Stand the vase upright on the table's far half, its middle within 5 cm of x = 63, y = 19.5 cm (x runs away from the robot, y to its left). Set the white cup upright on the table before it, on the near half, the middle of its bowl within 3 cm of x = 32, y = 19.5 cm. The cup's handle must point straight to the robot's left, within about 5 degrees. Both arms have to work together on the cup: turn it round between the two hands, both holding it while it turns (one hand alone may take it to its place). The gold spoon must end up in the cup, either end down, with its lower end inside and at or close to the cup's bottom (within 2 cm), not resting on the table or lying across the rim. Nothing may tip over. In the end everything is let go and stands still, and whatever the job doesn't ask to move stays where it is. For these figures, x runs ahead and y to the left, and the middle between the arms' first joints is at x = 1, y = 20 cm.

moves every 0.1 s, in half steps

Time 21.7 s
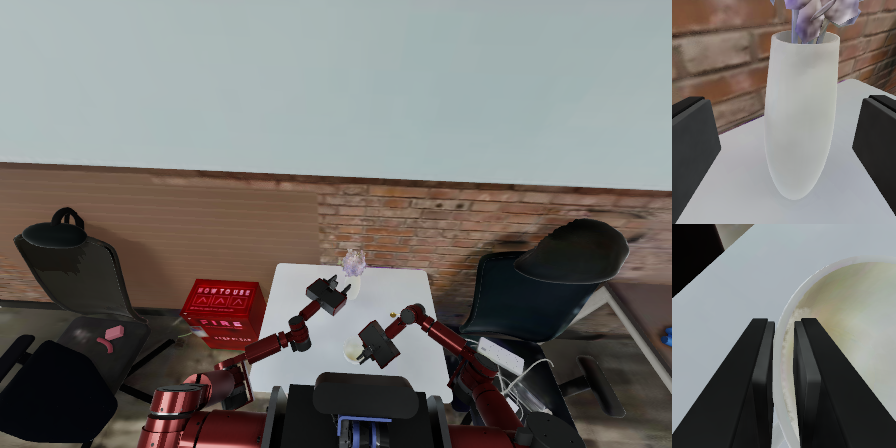C545 R530784340443577471445491583008e622732319 L513752411560526576578499438065e414746320

L452434496502502502483e456490510
L462448500502500500486e478500497
L476460497500500498490
L486480501
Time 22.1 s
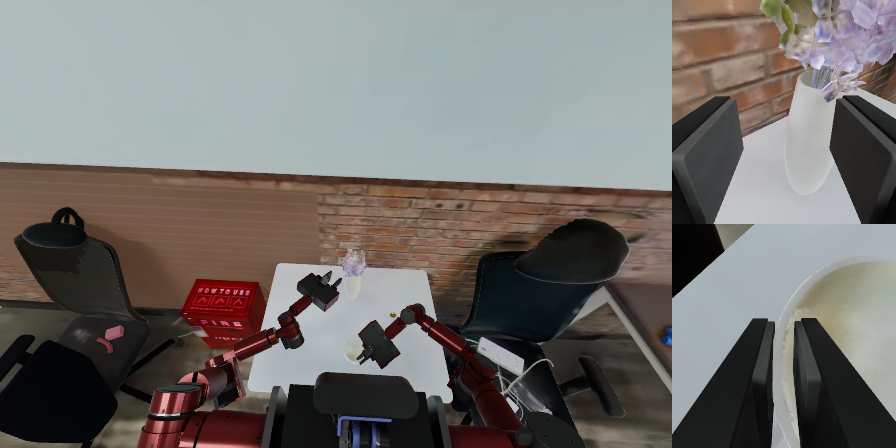C545 R530784340443577471445491583008e622732319 L505741410561526575578499437043e407743323

L496492502e502504496
Le508508492
hold
hold
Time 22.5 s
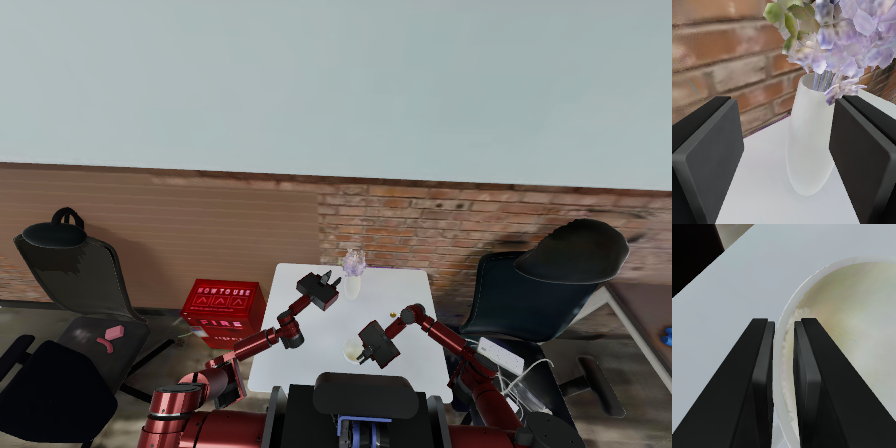C545 R530784340443577471445491583008e622732319 L504741411561526575578500437042e408744322

hold
L502504496e506506494
L507516482496498504500e517516483
L514532463492498508500e533526470
L523544445488498511500e546534456
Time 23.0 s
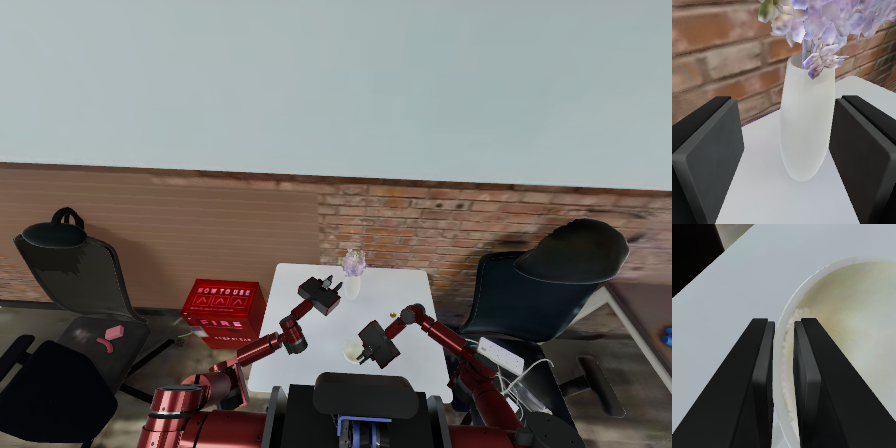C545 R530784340443577471445491583008e622732319 L506746405558531575579502438042e412748317

L525556431483498515500e557538443
L526560415477502515500e567538431
L524560403475504515500e570534423
L519558395471506517500e574526418
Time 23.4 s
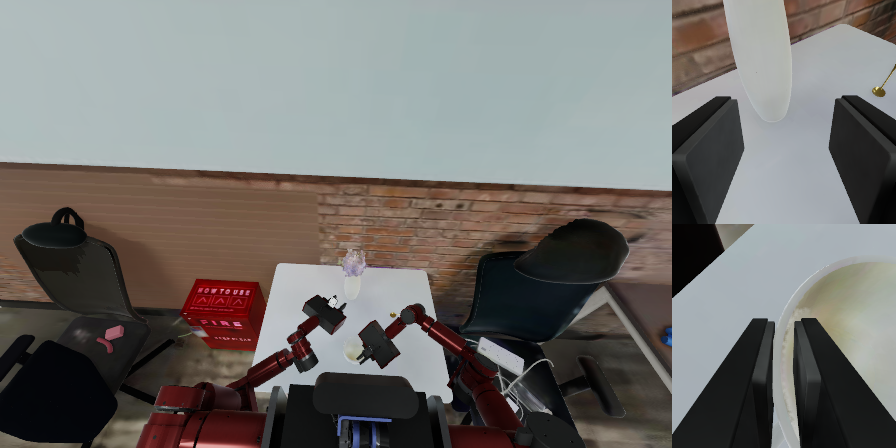C545 R530784340443577471445491583008e622732319 L510757390554548569578503438042e423754305

L515554389469510517500e574518416
L511544389469514515500e570510417
L507538392470516511500e564502423
L503528402472516507500e555496431
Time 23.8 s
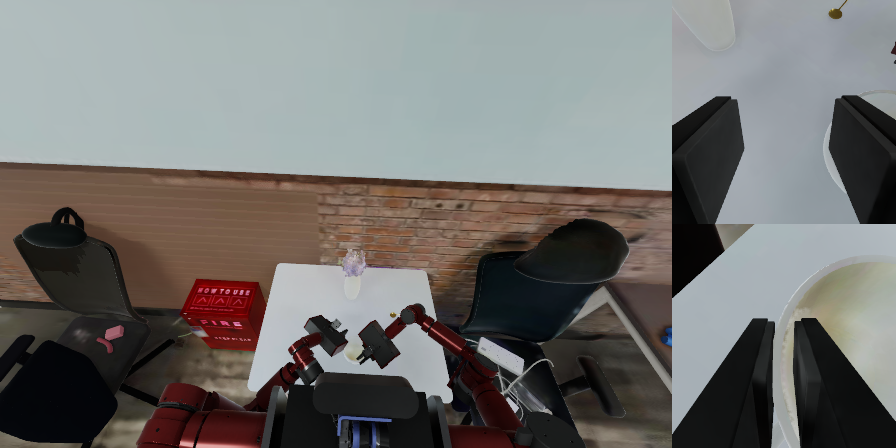C545 R530784340443577471445491583008e622732319 L511769364552571548570497429042e439757287

L502520418476514507500e548492446
L501512440484510503500e536492460
L502506464490506500500e519496475
L501502486e508498492
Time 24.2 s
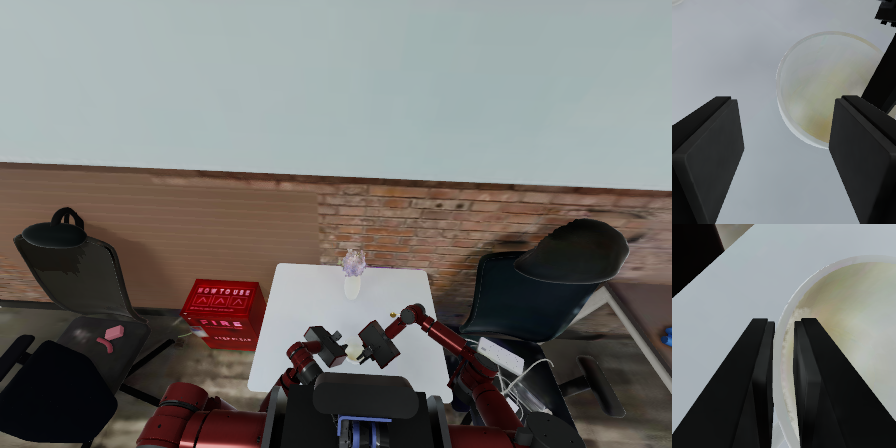C545 R530784340443577471445491583008e622732319 L511771353552577537565491425042e446755280

hold
hold
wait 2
R500500500500500500506 L508502508
L517506515
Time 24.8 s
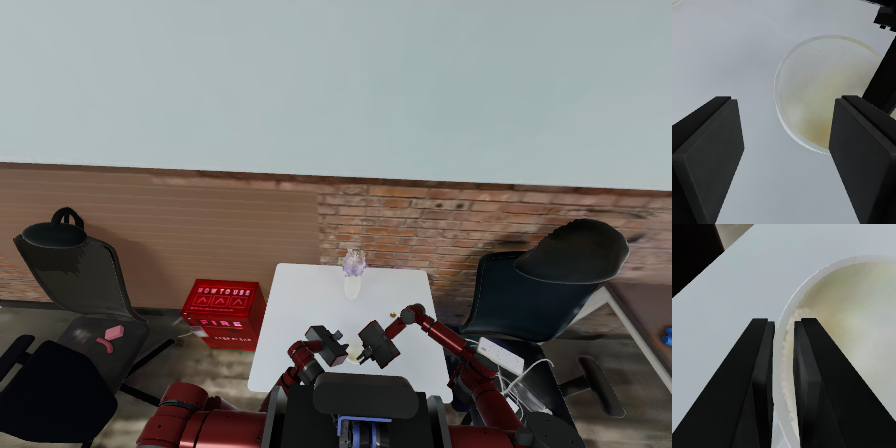C545 R530784340443577471445491583008e622732319 L512771354552577536565491425042e446755281

L515504513
L517504513
L521506517e493498524
L521506517e491498530
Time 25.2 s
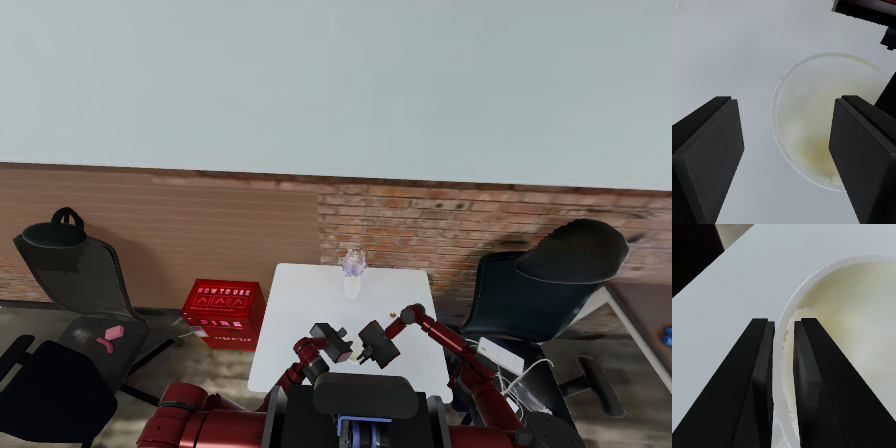C545 R530784340443577471445491583009e622732319 L516772357553577536565491425042e447754284

L517506519
L515506517
L510514510
Re494508494 L506524504
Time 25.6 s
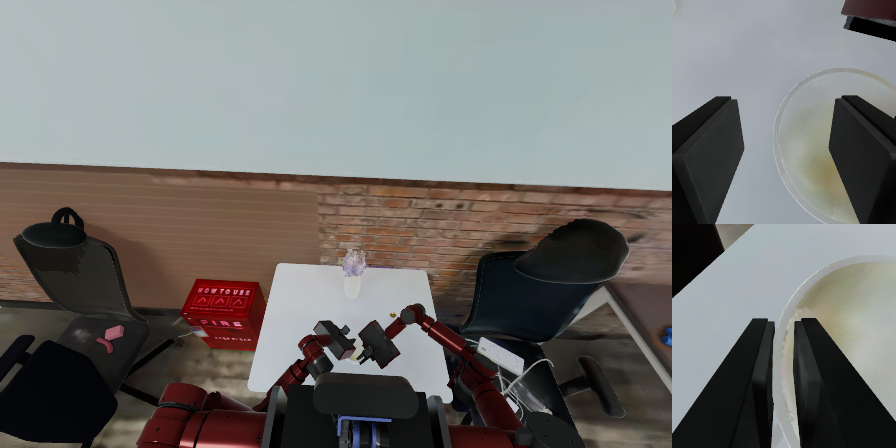C545 R530784340444577471445491583009e622732319 L519775360553577537565491425042e447753287

Re492510492 L502528502e478508507
R496500498 L502528502e478508509
L500522504
L500524502
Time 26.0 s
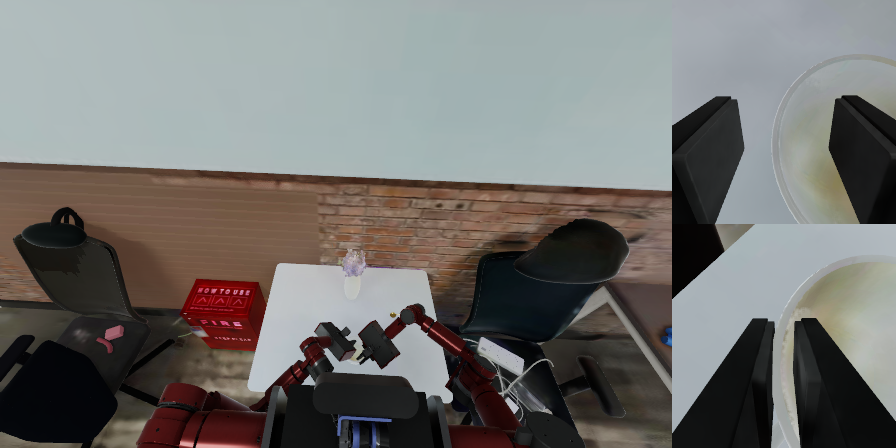C545 R530784340443577471445491583009e621733318 L520780361553577537565491425042e444755288

L500528500
L498524498
L498512498500500500495
L498502500500500500495
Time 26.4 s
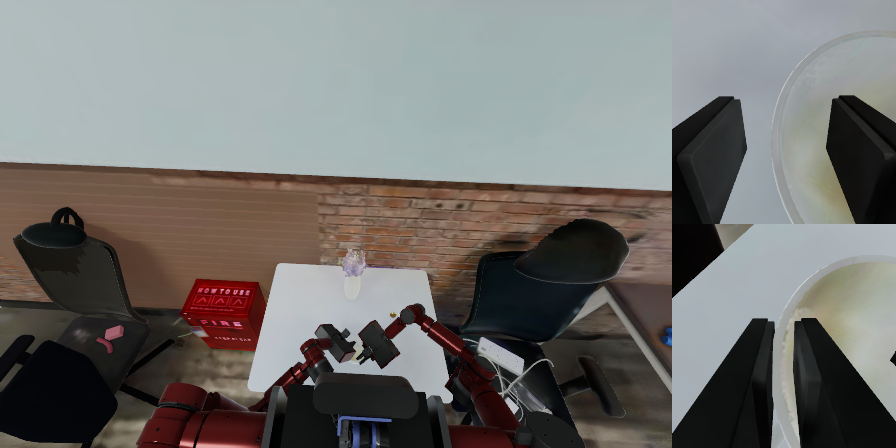C545 R530784340443577471445491583009e621733318 L520784361553577537565491425039e443755287

L500500500500500500491
L500500500500500500491
L500500500500500500491
L500500500500500500491
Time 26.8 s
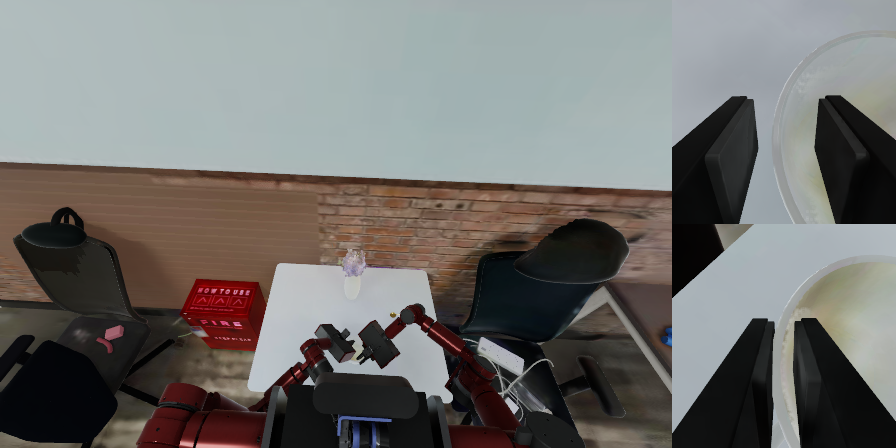C545 R530784340443577471445491583009e621733318 L520783361553577537565491425026e443755287

L500500500500500500491
L500500500500500500491
L500500500500500500491
L500500500500500500492
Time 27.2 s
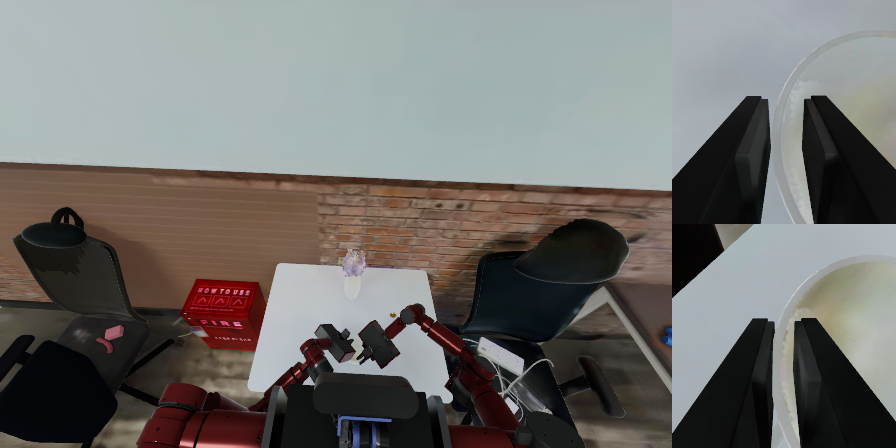C545 R530784340443577471445491583009e621733318 L520783361553577537565491425015e443755287

L500500500500500500493
L500500500500500500495
L500500500500500500495
L500500500500500500495
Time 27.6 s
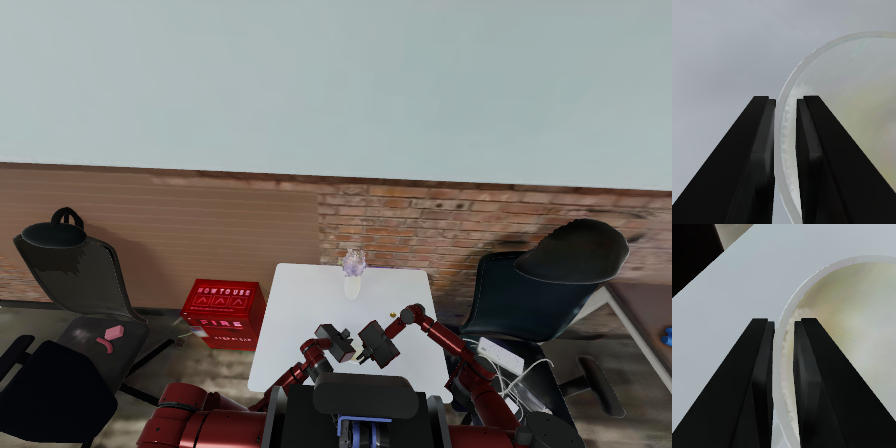C545 R530784340443577471445491583009e621733318 L520783361553577537565491425009e443755287

L500500500500500500495
L500500500500500500506
hold
R494500498500508500500 L500500500500508500500
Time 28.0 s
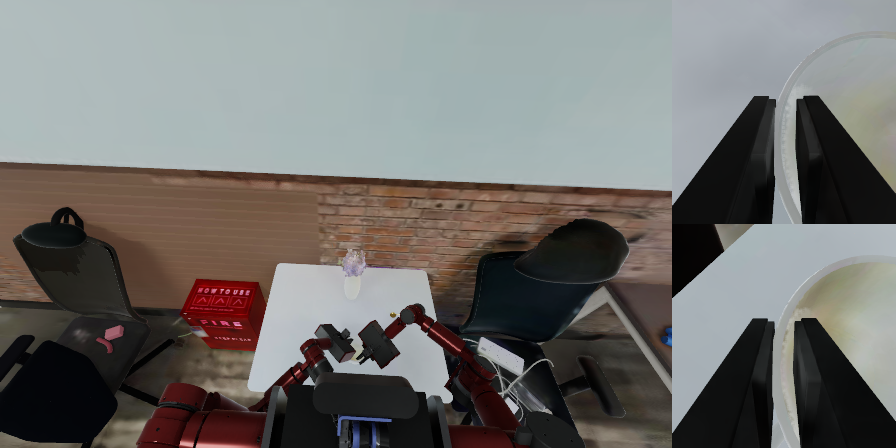C545 R529784340443577471446491584009e621733318 L520783361553577536565491424009e442755288

R490500494500516500500 L498500500500516500500
R482500493500524500500 L498500502500524500500
R476500493500530500500 L496500502500530500500
R486500495500518500500 L496498502500518500500
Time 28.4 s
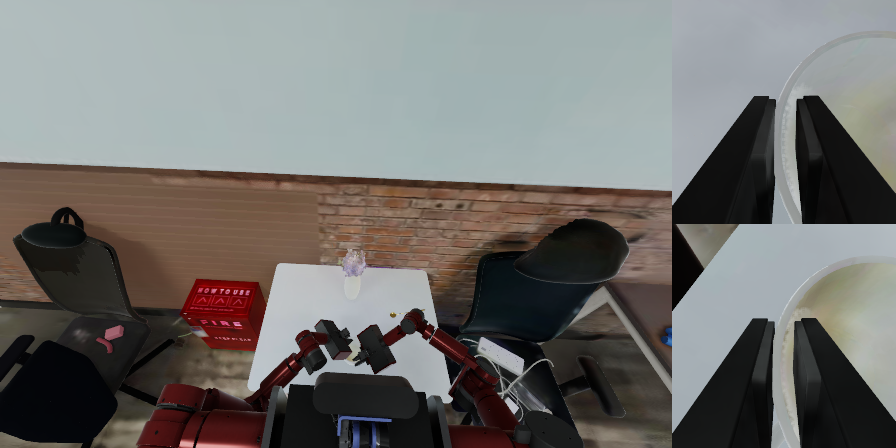C545 R525784339439577481461491592009e624736315 L519784361559577526550491414009e438755294

R486500495500518500500 L498498502502518500500
R478500495500530500500 L498500498502528500500
R484500495500520502500 L498500500500518500500
R484500497500518502500 L498500500498518502500
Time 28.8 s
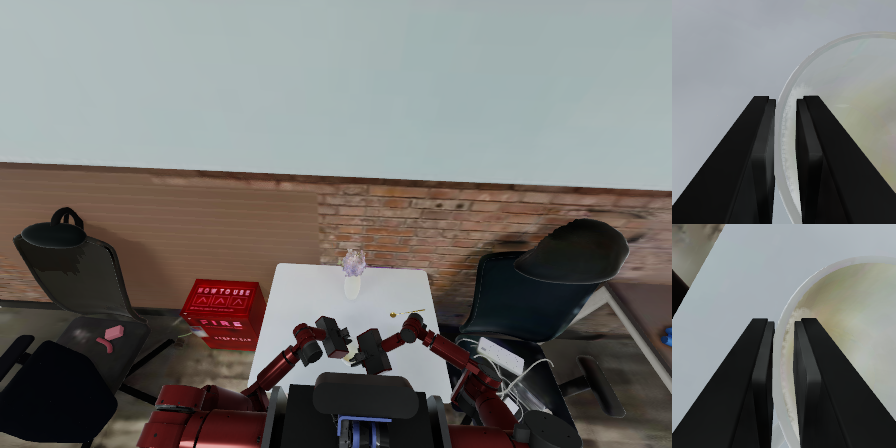C545 R522784338437577491476491597009e625738313 L519783360562577517536492407009e435754300

R478500497500528500500 L498500498498530502500
R484500497500520500500 L500498500500520500500
R484500497500520500500 L498500500500518500500
R476500497500530500500 L498502496500528500500
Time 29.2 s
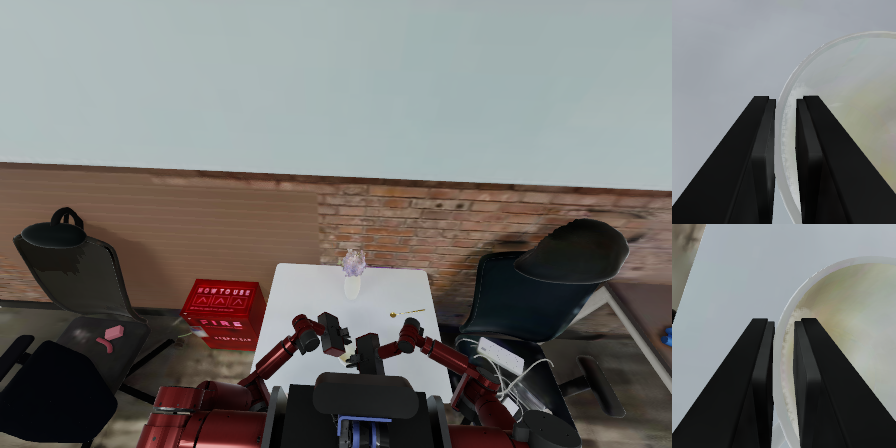C545 R517784337436577503495491599009e624740311 L519784360564577505518492402009e433751307

R484500497500518500500 L498498500500518500500
R484500497500518500500 L498498498500518500500
R476500499500530500500 L500500494500530500500
R484498499500518502500 L498500498500518500500
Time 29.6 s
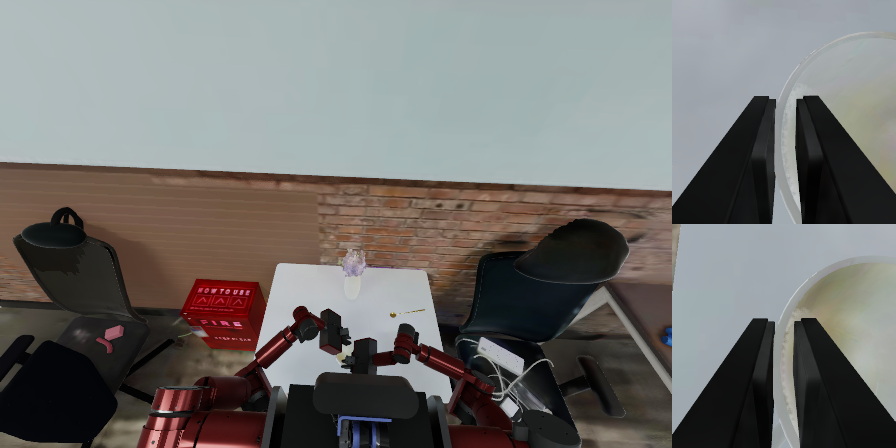C545 R513784337438577514512491599008e620742309 L519783359564577494500492400009e432747314

R482498499500518502500 L498500496498518500500
R476500501500530500500 L498500492498528500500
R482498499500520500500 L498498498500518502500
R484498499498518500500 L500500496500516502500
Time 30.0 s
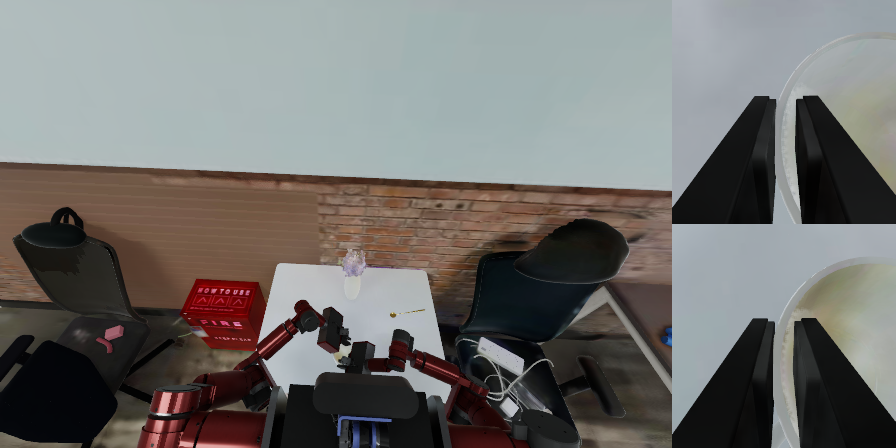C545 R510784337441577524527491596008e615744307 L519783358562577484485492402008e432743319

R482498501500526500500 L500500492500524500500
R482498499500520502500 L498498494500520500500
R482498501500518502500 L498500494498518500500
R484500503500520500500 L498500494498520500500
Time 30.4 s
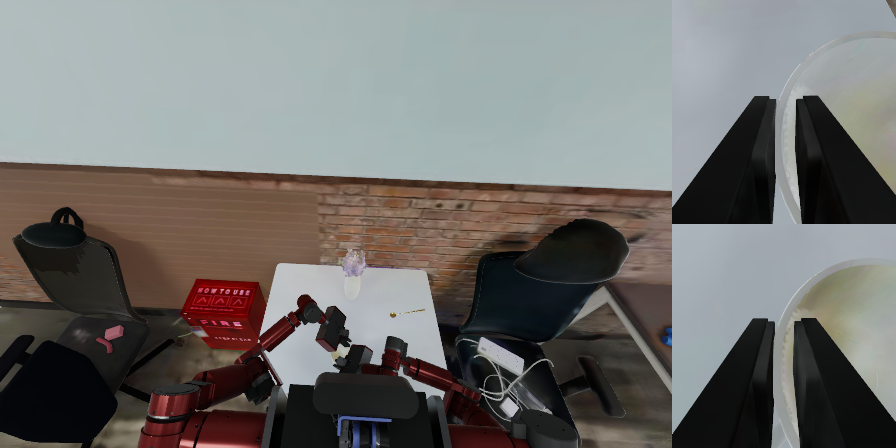C545 R506784337445577533542491590008e609745304 L518783356559577474469492405008e433739324

R484498501500520500500e474488511 L498500494500518502500
R488498501500514500500e487480525 L500500496500512502500
R490500504500512500500 L500500496500512500500
R490500504500514500500 L498500494500514500500
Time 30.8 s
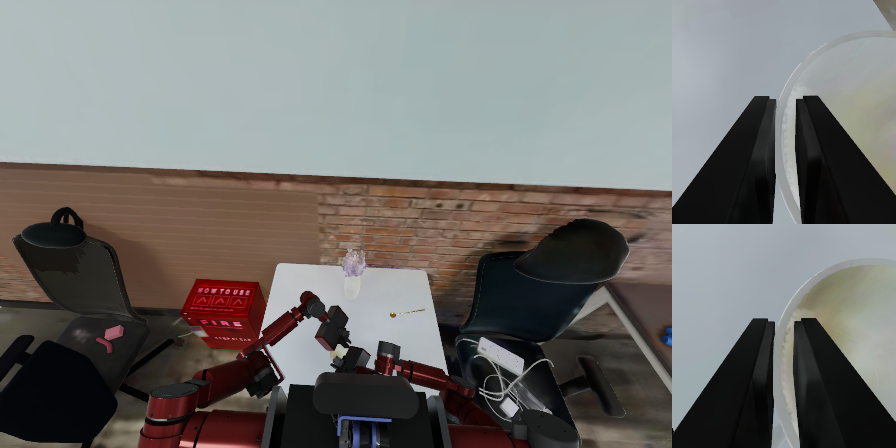C545 R504784337449577538551491585008e605743306 L518784355556577469460492409008e435735327

R488500501500514500500e481484517 L498500494498514500500
R490500500500514500500e483476525 L498500494498512500500
R492500506502512500500 L500500496500510500500
R494500504
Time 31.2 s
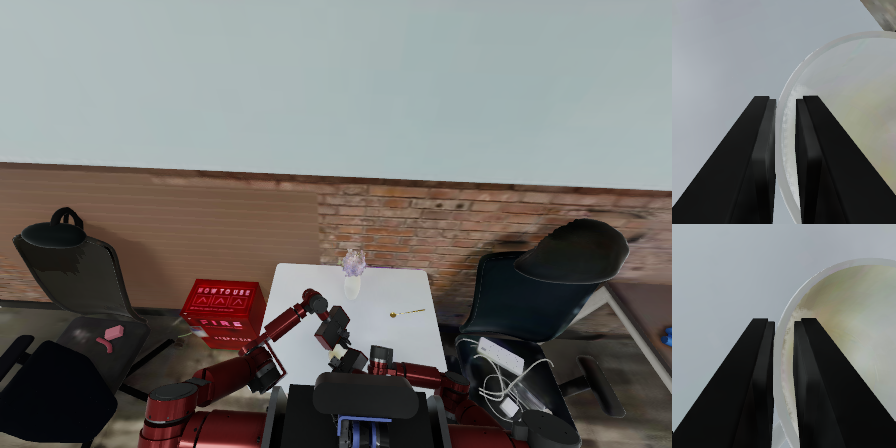C545 R502784338453577543560491580008e600740309 L518784354552577463450492413008e437731329

R496500502500506500500e493476524 L500500498500506502500
R496500502500508500500e489470531 L498500496498508502500
R494498506502508500500 L500498496500508500500
R494500502502508500500 L500500496500508500500
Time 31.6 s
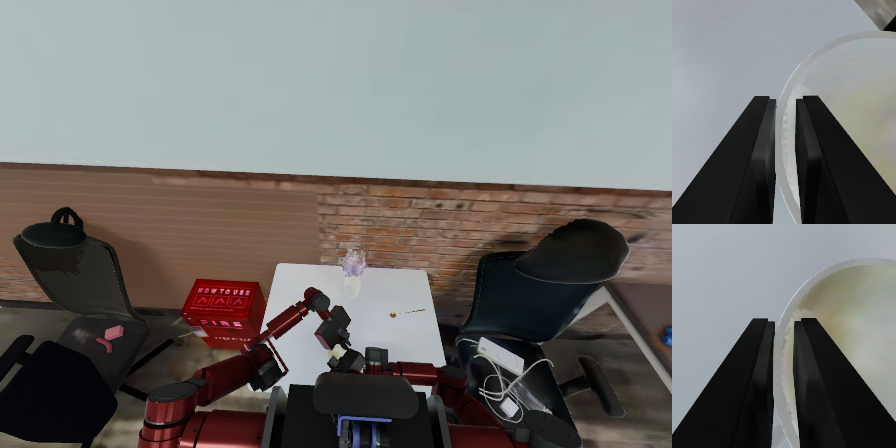C545 R501784338456577546564492576008e598736312 L518784353550577460445492417008e439728330

R496500500500508500500e485474521 L498502496498506500500
R496500502500506500500e485466529 L498500496498506500500
R496498508502506500500 L500500498500506500500
R496500504500506500500 L500500498500506500500
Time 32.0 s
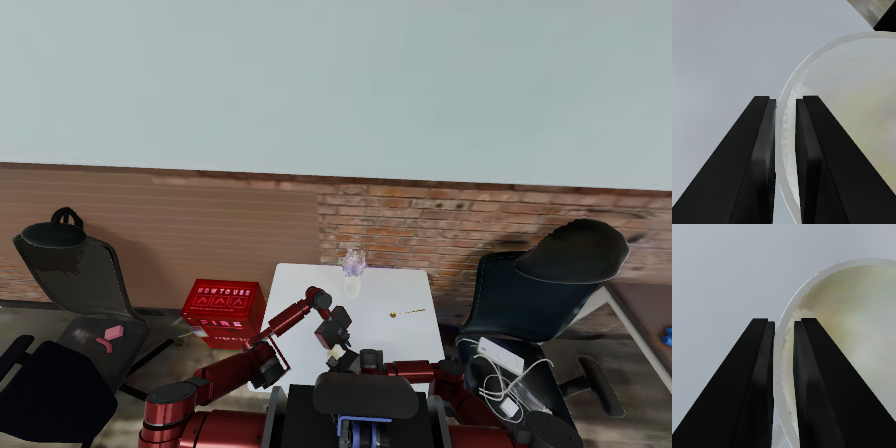C545 R500784338458577548568492573008e595733315 L517784353548577458442492419008e440726331

R496500502500506500500e483474515 L500500496500506502500
Re485468523
R498498504502504498500 L500500498500504500500
R496500504502506500500 L498500498500506500500
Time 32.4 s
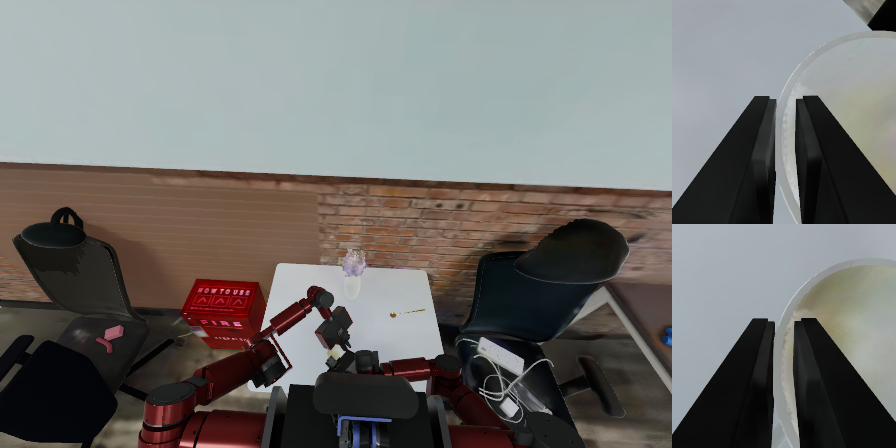C545 R499785338460577550571492570008e592729317 L517784352546577456438492422008e442724332

R494500502500508500500 L498500498500506500500
R496502502500508500500e482480507 L500502496498506500500
R496502502500506500500e484478511 L500502496498506502500
R498498504 Le498486510
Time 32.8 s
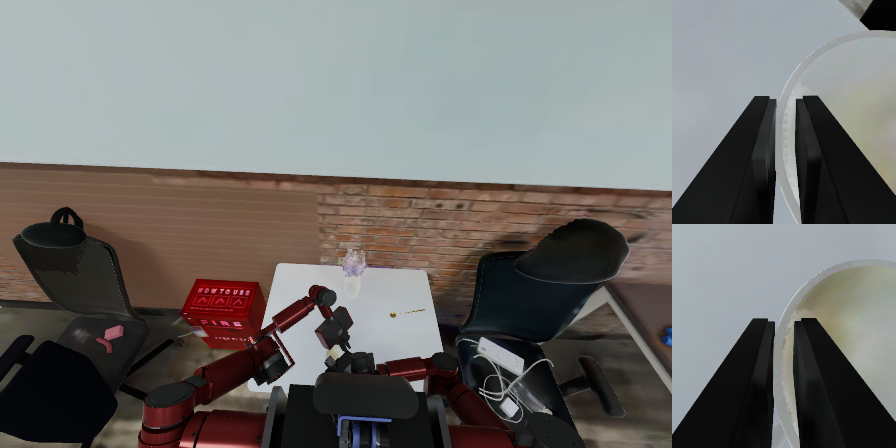C545 R498785338462577551574491567008e589726318 L517785351543577453434492425008e444720333

Le492498506
hold
hold
hold
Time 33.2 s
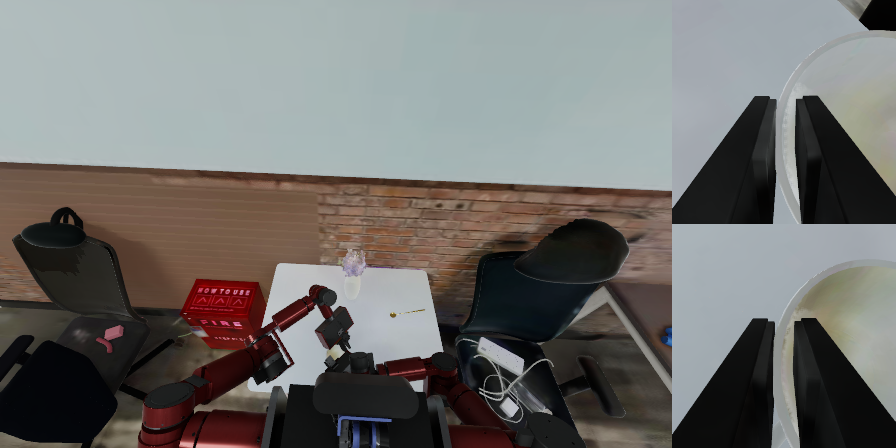C545 R498785339463577551574491567008e589726318 L517785351543577453434492425008e443720334

hold
hold
R500502502 L500502498
R500504502 L500504498
hold
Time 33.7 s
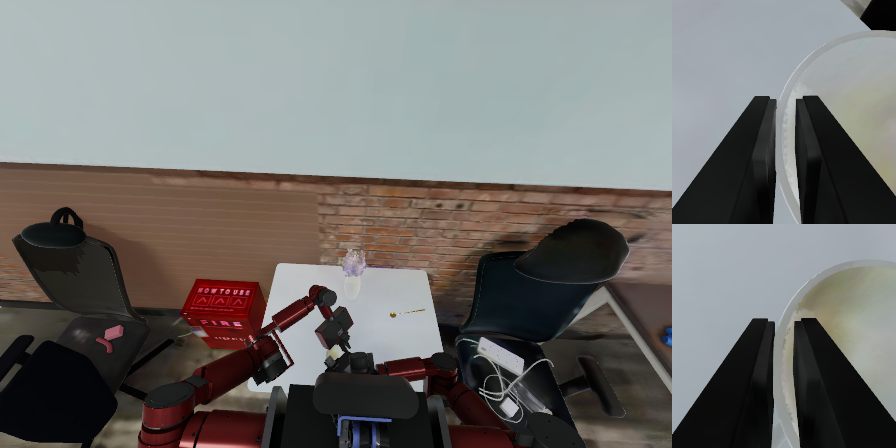C545 R498785339462577551574491567008e589726318 L517785351543577453434492425008e443720334

R500502502 L500502498
R500504502e496488506 L500504500
Re496486508
R502502502 L500502500
